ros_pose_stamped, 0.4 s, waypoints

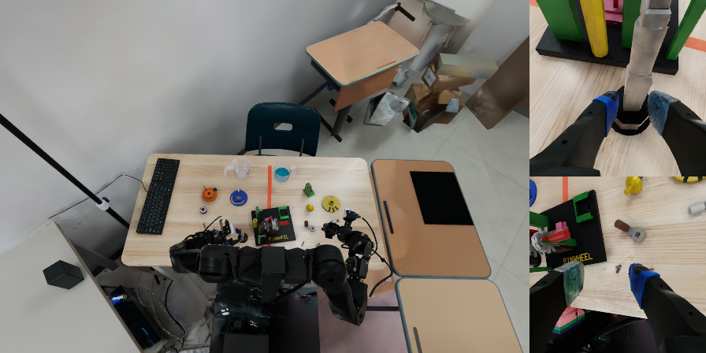R 215 -238 208, 56 33 -76, -1 -91 -41, 36. L 220 124 46, 29 -82 -49, -94 -33 0, 24. Camera -172 31 1268, 50 0 -87, 3 -100 2
right_pose: {position: {x: 0.2150, y: -0.2376, z: 0.2079}, orientation: {x: -0.935, y: 0.068, z: -0.287, w: 0.197}}
right_gripper: {position: 0.0363}
left_pose: {position: {x: 0.2200, y: 0.1238, z: 0.0460}, orientation: {x: 0.705, y: -0.498, z: 0.411, w: 0.292}}
left_gripper: {position: 0.0245}

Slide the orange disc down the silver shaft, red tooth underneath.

right_pose: {position: {x: 0.2149, y: -0.2376, z: 0.2079}, orientation: {x: -0.935, y: 0.068, z: -0.287, w: 0.197}}
right_gripper: {position: 0.0372}
left_pose: {position: {x: 0.2110, y: 0.1821, z: 0.1056}, orientation: {x: 0.729, y: -0.468, z: 0.418, w: 0.274}}
left_gripper: {position: 0.0623}
